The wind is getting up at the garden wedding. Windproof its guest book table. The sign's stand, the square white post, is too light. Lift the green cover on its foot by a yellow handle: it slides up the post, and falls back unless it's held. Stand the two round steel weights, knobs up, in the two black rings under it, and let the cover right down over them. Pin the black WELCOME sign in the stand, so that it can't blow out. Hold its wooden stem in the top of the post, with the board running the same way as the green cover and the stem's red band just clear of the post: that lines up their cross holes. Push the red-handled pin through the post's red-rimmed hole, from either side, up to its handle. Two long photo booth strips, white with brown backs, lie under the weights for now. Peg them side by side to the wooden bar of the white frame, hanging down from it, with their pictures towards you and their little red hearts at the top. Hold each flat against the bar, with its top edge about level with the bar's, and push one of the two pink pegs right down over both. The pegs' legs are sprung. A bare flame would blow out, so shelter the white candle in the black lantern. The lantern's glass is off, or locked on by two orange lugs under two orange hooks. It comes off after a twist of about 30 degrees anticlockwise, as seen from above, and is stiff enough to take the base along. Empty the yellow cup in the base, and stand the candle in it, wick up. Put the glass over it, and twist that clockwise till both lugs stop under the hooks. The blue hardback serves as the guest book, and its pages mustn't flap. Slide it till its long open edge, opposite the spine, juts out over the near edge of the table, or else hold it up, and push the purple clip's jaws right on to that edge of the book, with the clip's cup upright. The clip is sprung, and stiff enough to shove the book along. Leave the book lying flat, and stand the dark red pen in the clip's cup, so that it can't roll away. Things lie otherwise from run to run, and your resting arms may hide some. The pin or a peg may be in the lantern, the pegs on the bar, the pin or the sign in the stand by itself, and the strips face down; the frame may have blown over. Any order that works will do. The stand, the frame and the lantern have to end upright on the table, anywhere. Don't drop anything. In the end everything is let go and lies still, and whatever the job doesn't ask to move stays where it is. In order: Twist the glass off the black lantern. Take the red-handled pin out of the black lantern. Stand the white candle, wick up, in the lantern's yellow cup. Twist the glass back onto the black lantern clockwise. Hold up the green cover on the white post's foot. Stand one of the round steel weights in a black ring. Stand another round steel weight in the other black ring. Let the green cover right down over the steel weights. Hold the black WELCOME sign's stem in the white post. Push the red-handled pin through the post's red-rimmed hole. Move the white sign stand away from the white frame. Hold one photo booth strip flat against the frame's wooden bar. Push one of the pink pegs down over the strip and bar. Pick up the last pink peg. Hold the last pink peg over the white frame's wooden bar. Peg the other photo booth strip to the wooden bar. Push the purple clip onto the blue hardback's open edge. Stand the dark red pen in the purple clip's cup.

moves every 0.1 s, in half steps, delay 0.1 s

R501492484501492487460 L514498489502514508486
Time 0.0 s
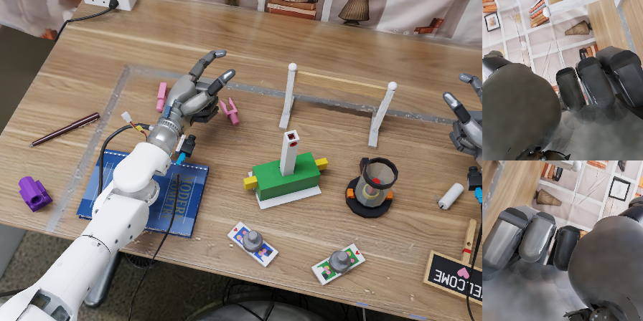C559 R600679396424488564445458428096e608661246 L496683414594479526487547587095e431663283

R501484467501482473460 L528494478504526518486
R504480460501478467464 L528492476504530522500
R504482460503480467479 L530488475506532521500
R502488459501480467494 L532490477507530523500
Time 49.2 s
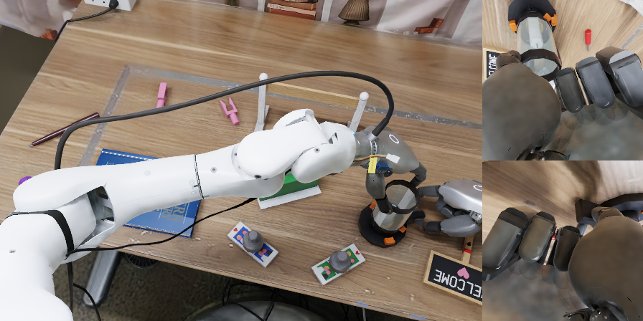C559 R589722353449586502504504400013e626645245 L569695351511599487566503575061e443641317

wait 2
L500506500
L498512500
L496518501500500502490
L496514501
L498514500
L500514502
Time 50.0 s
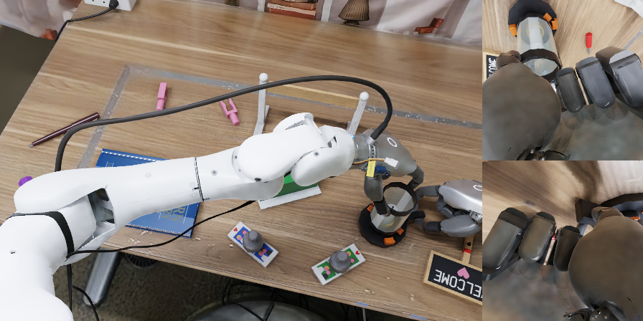C559 R589722353449586502504504400013e626645245 L569697351510599487566503575061e443642317

L500518500
L500518500
L500518500
L498518500
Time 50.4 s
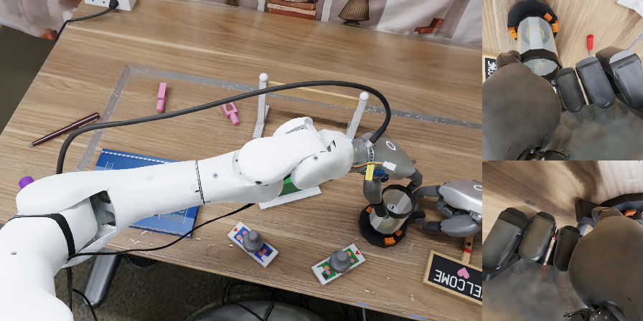C559 R589722353449586502503504400013e626645245 L569700351510599487567503575061e443643316

L498518500
L498510500
L496506501
L496506501
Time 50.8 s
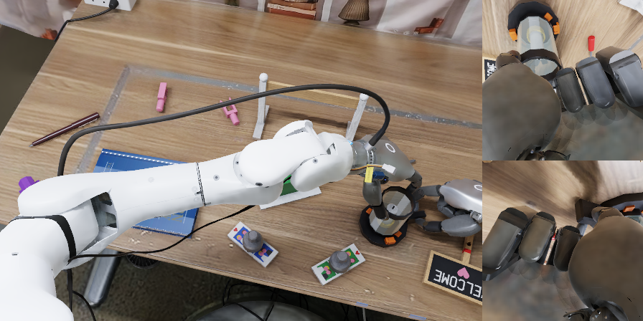C559 R590722353449586502503504400013e627645245 L570701351510599487567503575061e444643316

L496506501
L496506501
L496506501
L498506500
L498506500
L500504502500516500490
L503500504500532500490
L500500508500538502490
L500502508500538502490
L502502510500536502490
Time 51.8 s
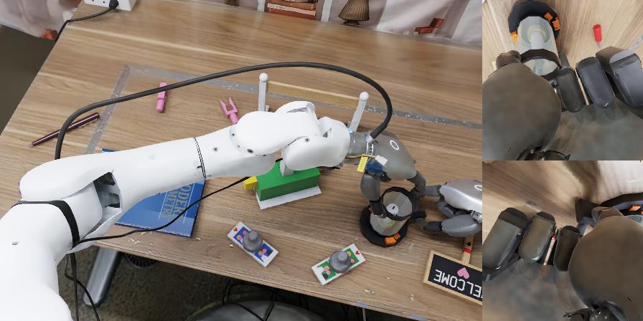C559 R590722353450586502503504400013e627645245 L570701352508599485581502558061e446638320

L502502510500536502490
L504502507500538502490
L500500500500500500490
L500500500500500500490
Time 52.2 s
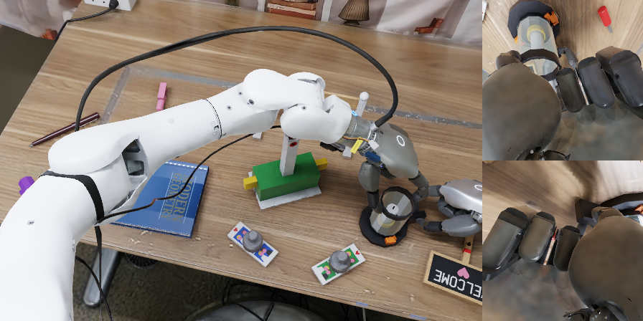C559 R590722353450586502503504400013e627645245 L570701353504599484592503539061e455631326

L498500492498508498490
hold
hold
hold
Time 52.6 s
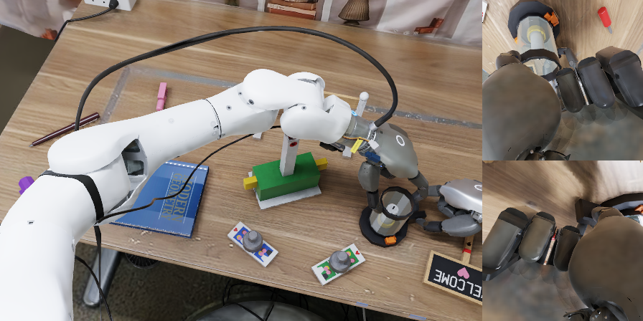C559 R590722353450586502503504400013e627645245 L570701352504598483593503538061e456631326

hold
L502500500500516500490
L504500501500530500490
L505500503500528500490
L505500505500522502490
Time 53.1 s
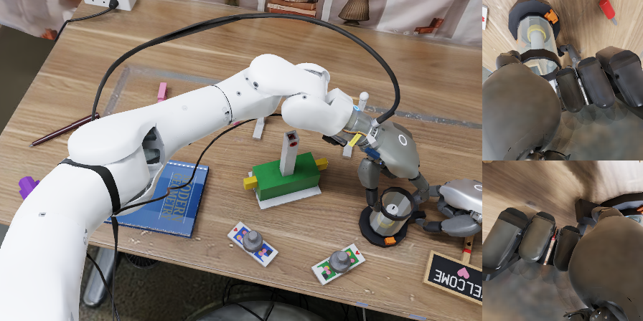C559 R590722353450586502503504400013e627645245 L570701352503598483596502527061e462628327

L505500503500520502490
L505500503502518502490
L500500500500500500490
L500500500500500500490
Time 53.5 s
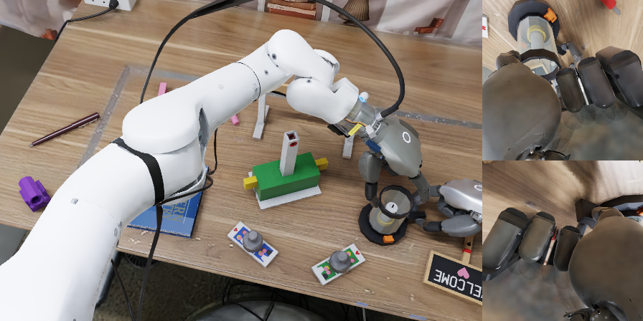C559 R590722353450586502503504400013e627645245 L571701354500599483599502514061e479620327

hold
hold
hold
hold
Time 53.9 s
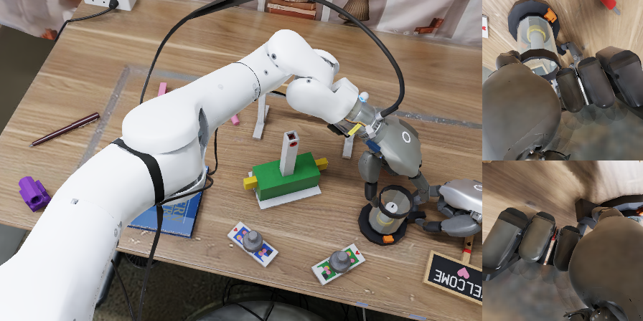C559 R589722353450586502503504400013e627645245 L570701354500599483599502513061e479620327

hold
R500500500500500500518
R500500500500500500518
R500500500500500500511
R506502501
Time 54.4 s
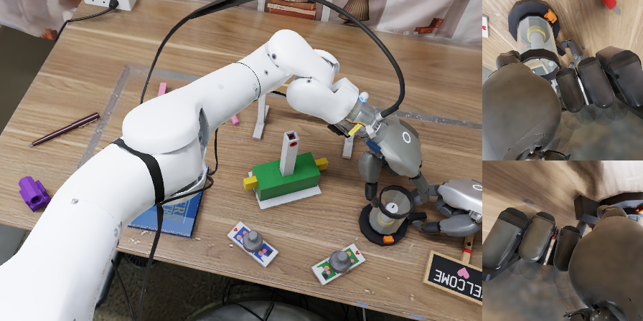C559 R589722353449586502504505400025e626645245 L570701354500599483599502513061e479620327

R506502501
R504500501
hold
R510484500
R520466500
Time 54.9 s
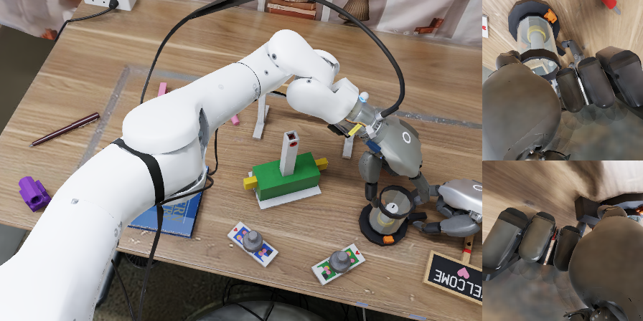C559 R589722353449586502504504400025e627644244 L570701354500599483599502513061e479620327

R531448500
R533438499
R516432501
R500428502
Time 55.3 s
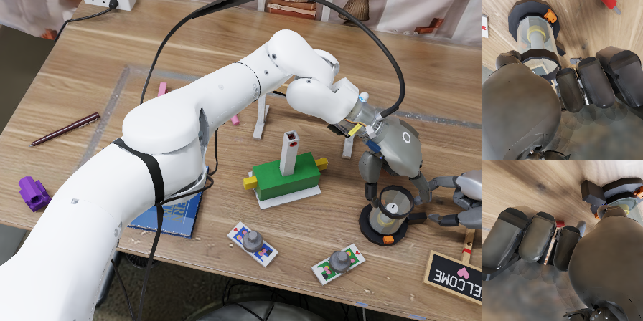C559 R594711353449586502503504400025e630640242 L570701354500599483599502513061e479620327

R494454499
R497484496 L498470498
R499502496 L493440497
L499446504499496496490
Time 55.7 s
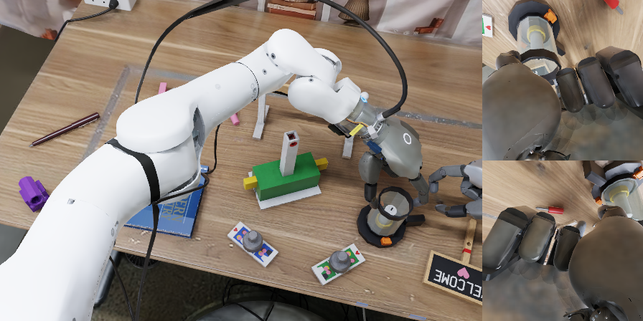C559 R594704353449586502504505400025e633635240 L569699352498598483599504512061e476621328

L486446503501494496490
L466442495500494498490
L467444497499494496490e418490509
L467444497501494496490e422484506
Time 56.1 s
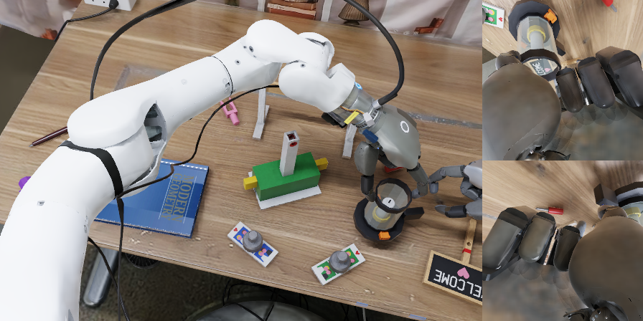C559 R594704353449586502504504400025e633635240 L565689351499598482599503516061e462621330

L458440494502494498490
L467450499502494498490
L469448500502494498490
L462438496502492498490
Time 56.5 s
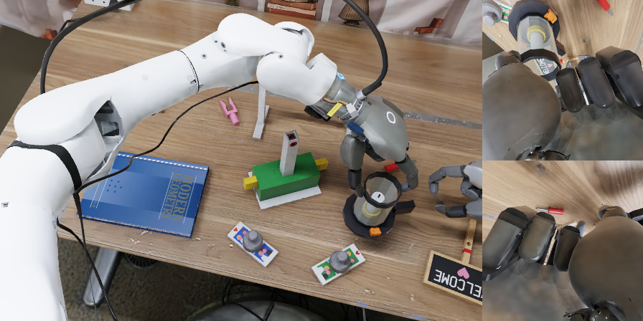C559 R594704353449586502504504400025e633635240 L558681349500598482598503519061e448619330

L472448502502494498490
L470450502502494498490
L463444497502492498490
L456440503502490498490
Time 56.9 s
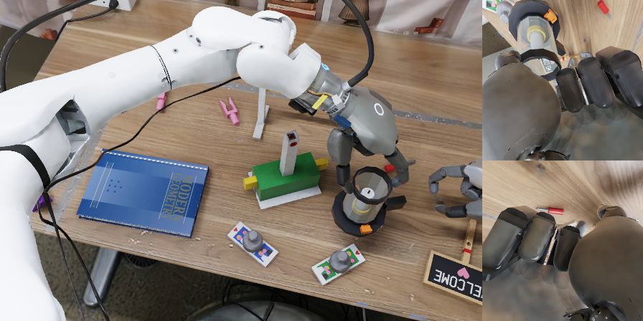C559 R594704353449586502504504400025e633635240 L551673347501598482597504523061e438616329

L457444507502490498490
L457450511502492498490
L458452513502492498490
L456454515502490498490
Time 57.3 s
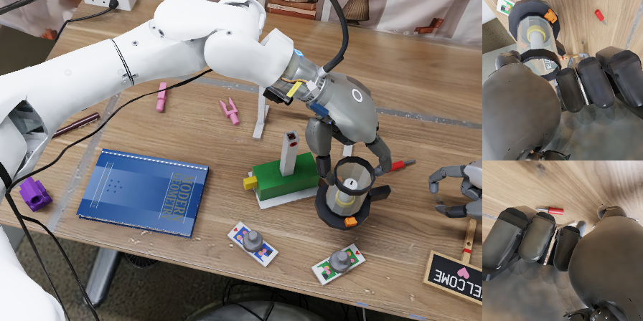C559 R594704353449586502504504400025e633635240 L542665347502598482596504528061e428613325

L455454518504490497490
L453458520504490497490
L453458522502490498490
L452462524502490498490
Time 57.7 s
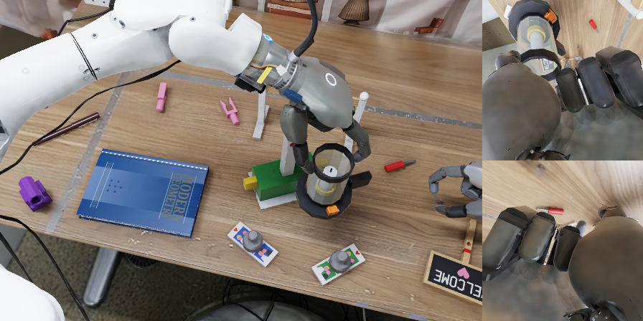C559 R594704353449586502504504400025e633635240 L532658349503598483594503534061e419609321

L452464526502492498490
L450466527502492498490
L451466529502490498490
L449468531502488500490
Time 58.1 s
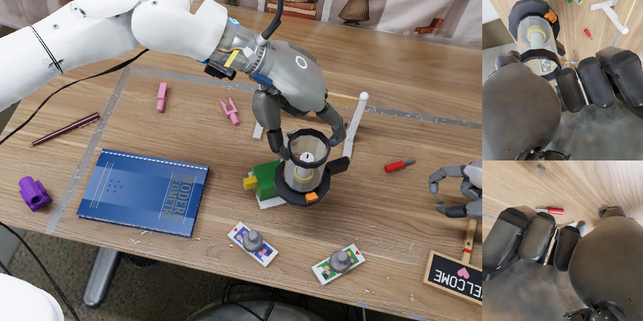C559 R594704353449586502504504400025e633635240 L523653353504598483592503539061e413606317

L451470531502488500490e477494478
L452470532502490498490e479498480
L454474532501490496490
L452478534502488498490
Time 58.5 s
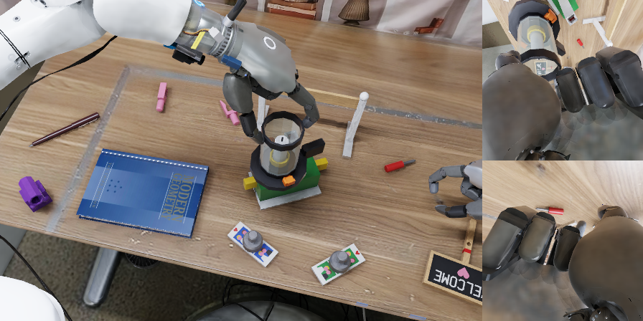C559 R594704353449586502504504400025e633635240 L514650357505599483590503544061e409605313

L452478532502488498490
L450478535502488498490
L450478537502488498490
L450478537502488498490
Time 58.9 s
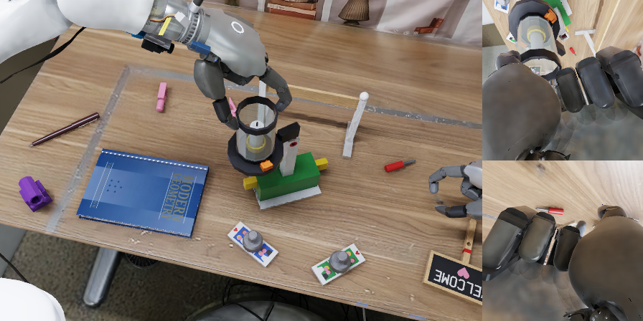C559 R594704353449586502504504400025e633635240 L503648364506599484586503551061e405603309

L452478536502490498490
L451482539502488498490
L453484538502488498490
L453484538502488498490e494506493
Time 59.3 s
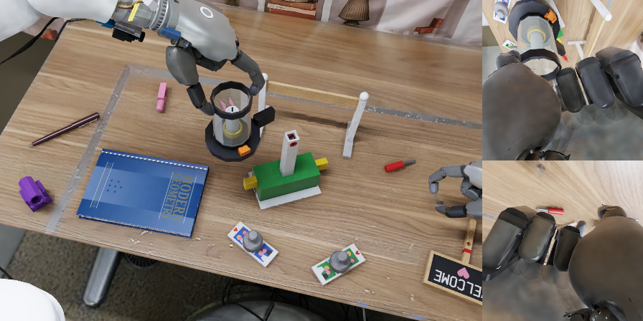C559 R594704353449586502504504400025e633635240 L493647370507598484582503557061e403602307

L453486538502488498490e497508495
L455492538502488498490
L454496536502488498490
L452498536502488498490
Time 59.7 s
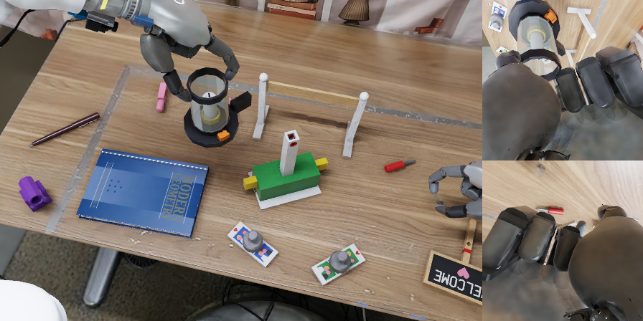C559 R594704353449586502504504400025e633635240 L484647377508599485578503563061e402602306

L453500538502488498490
L455504538502488498490
L457508538502486498490
L461512537500488498490
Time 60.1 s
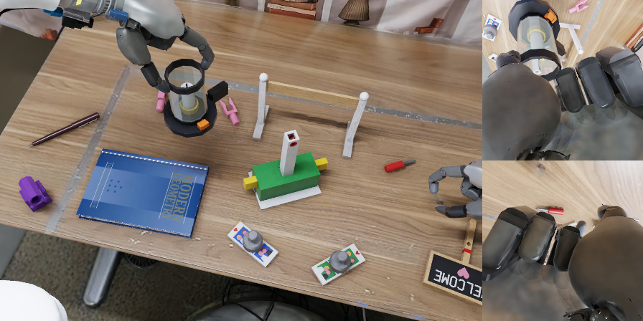C559 R594704353449586502504504400025e633635240 L474649383509599486572503569061e402603306

L461514537500488498490e507518505
L465520536502488498490e507522505
L468522533501488496490
L470524533501488496490
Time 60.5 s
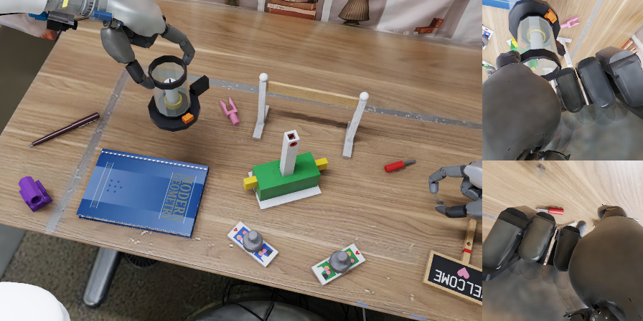C559 R594704353449586502504504400025e633635240 L466655390510599487567503574061e403606307

L470526535502488498490
L474528532502488498490
L476530532502488498490
L477532529502486498490
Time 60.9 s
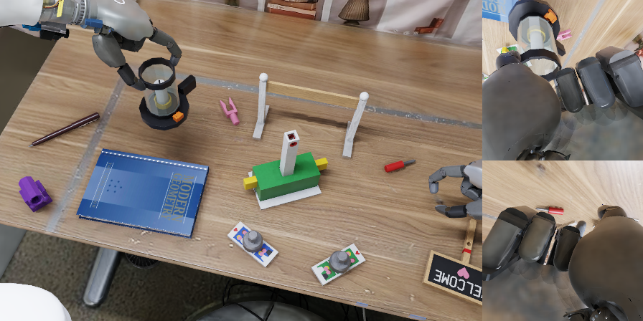C559 R594704353449586502504504400025e633635240 L460663396511599488561503579061e405609308

L479534529501486496490
L479534529501488496490e511524506
L478536531502488498490
L482534530501488496490
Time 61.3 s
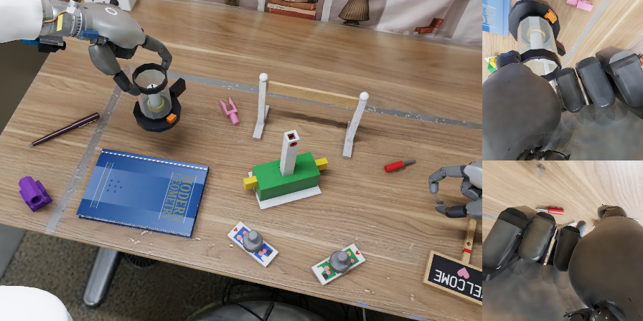C559 R594704353449586502504504400025e633635240 L455672401512599489554503584061e406612308

L482534530501488496490
L480534531502488498490
L481536528502488498490
L481538528502486498490
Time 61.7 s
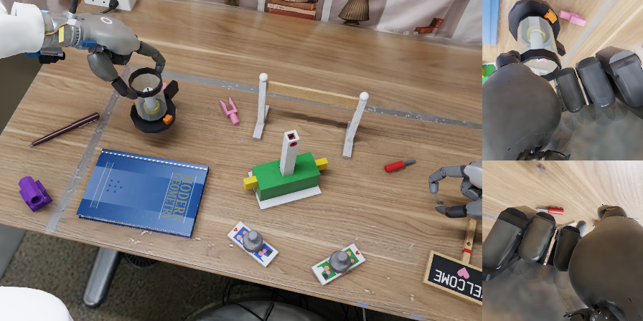C559 R594704353449586502504504400025e633635240 L451681406513599490548503588061e409616310

L481538528502486498490
L489520517500492498490
L493518514500494498490
L493518518504494497490
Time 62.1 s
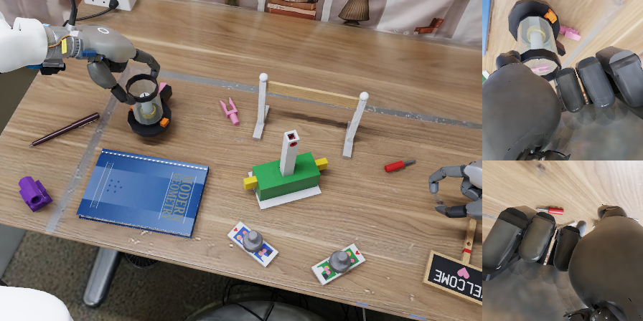C559 R594704353449586502504504400025e633635240 L448689409513599490542504591061e412618312

L495520515504492497490
L498508511502494498490
L499508506
L500506508
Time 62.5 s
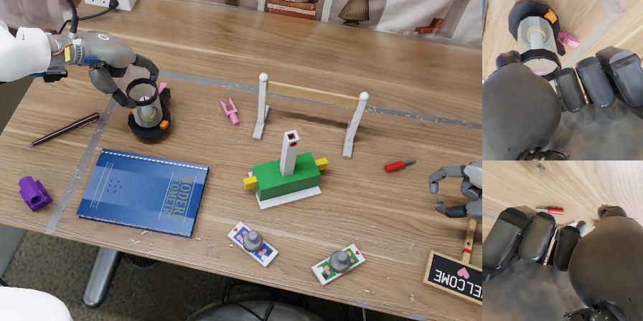C559 R594704353449586502504504400025e633635240 L447694410514599491539503592061e413620312

L502504508
L502502508
L502502508
L502502508
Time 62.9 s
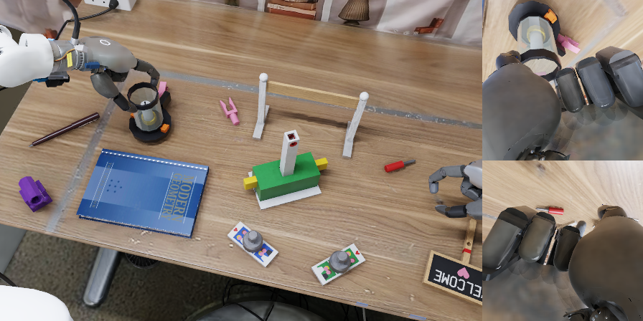C559 R594704353449586502504504400025e633635240 L447697410514599491539503592061e414621314

L502504508
L501502504
hold
hold
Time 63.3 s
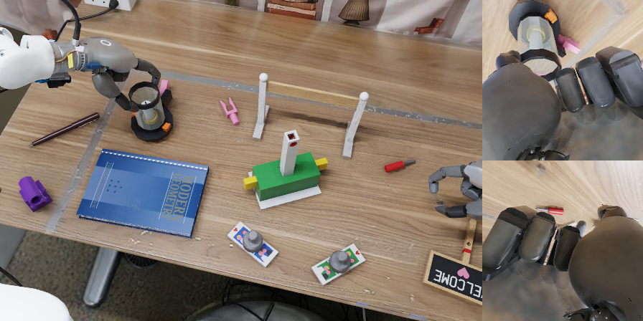C559 R594704353449586502504504400025e633635240 L447698411515599492538502592061e416621314

hold
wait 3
L496506503
L496512503498498498490
L500500500500500500490
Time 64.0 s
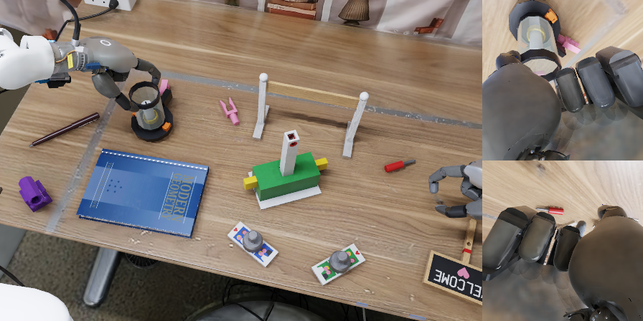C559 R594704353449586502504504400025e633635240 L447698412516598492538501592061e416621315

L500500500500500500490
hold
hold
hold
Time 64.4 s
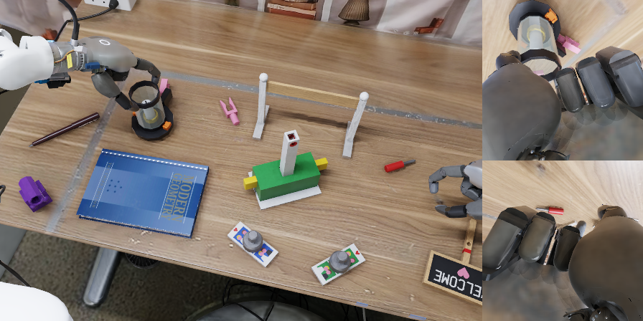C559 R594704353449586502504504400025e633635240 L447698412517598492538501593061e417621315

hold
L500472500500496500490
L500444500500492500490
L490446519502480498490
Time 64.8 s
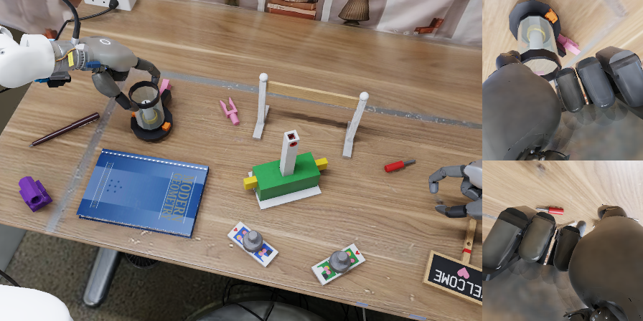C559 R594704353449586502504504400025e633635240 L447696411515598491536503593061e414621313

L482462541504470497490
L477484546502466498490
L475492548502466498490
L476492552502466498490
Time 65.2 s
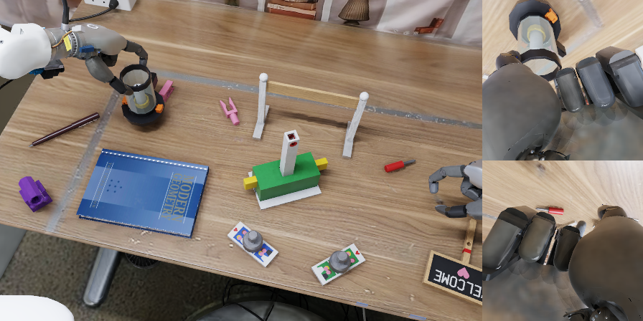C559 R594704353449586502504504400025e633635240 L442692418517598494515503599061e408621307

L476488554504466497490
L481486555504466497490
L483486555504466497490
L483484557503466495490
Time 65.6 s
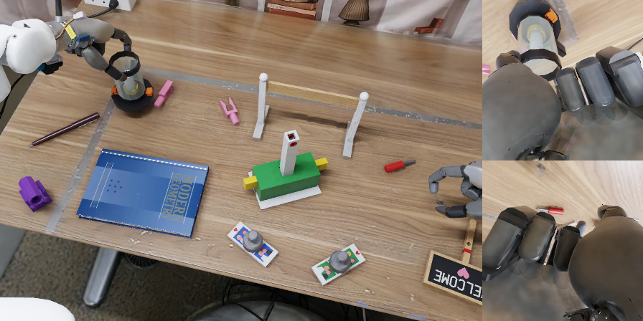C559 R594704353449586502504504400025e633635240 L436692428517599499489503599061e408623307

L481482557503466495490
L480480559504466497490
L478476560504466497490
L480474559503466495490
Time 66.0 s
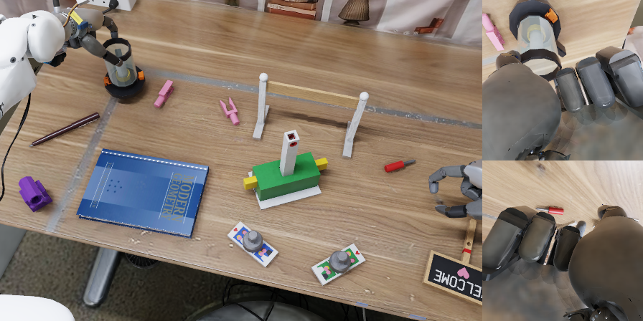C559 R594704353449586502504504400025e633635240 L430693438517598503465504594061e413625310

L482474559504466497490
L492478540504478497490
L497490533504482497490
L488504531502478498490
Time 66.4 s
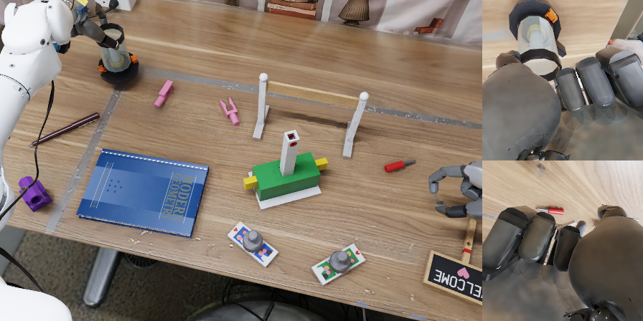C559 R594704353449586502504504400025e633635240 L426691446517598506447504585061e420625316

L492502528502480498490
L502502518504490497490
L502502512
L499508506
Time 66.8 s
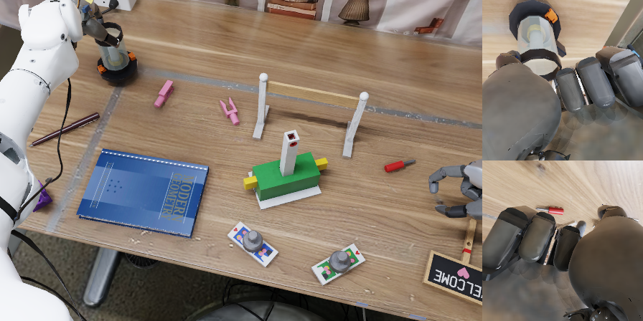C559 R594704353449586502504504400025e633635240 L425694449517598508439504579061e426626320

L499508506
L501508506
L501506506
L501504506
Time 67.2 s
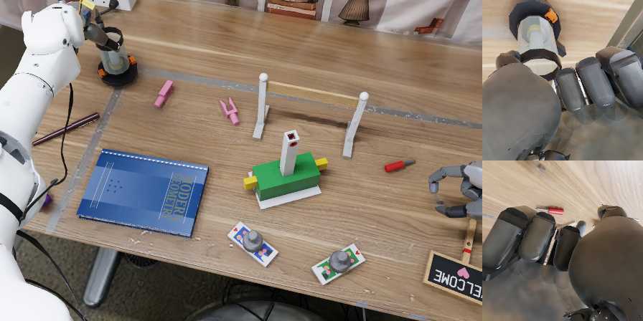C559 R594704353449586502504504400025e633635240 L425697449517598508439504579061e427626320

L503500505
L503496505
L501492506
L501490506
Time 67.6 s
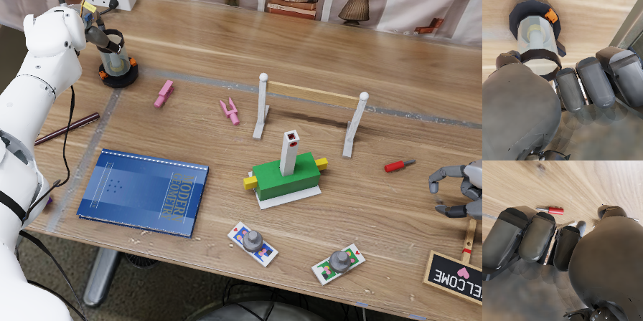C559 R594704353449586502504504400025e633635240 L425699449517598508439504579061e428627320

L501490506
L499490506
L499492506
L499494504
L501494504
L501496504
